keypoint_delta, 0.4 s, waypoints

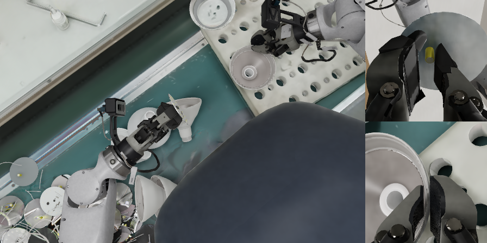R 185 940 348, -80 59 -10, 10 31 95, 4. L -22 813 155, 73 -20 65, -17 -98 -11, 6. Camera 1049, 0 99 16, 100 0 0

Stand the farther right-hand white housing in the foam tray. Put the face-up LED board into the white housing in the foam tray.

R499508499500499505499496496 L500500500501506501499494499
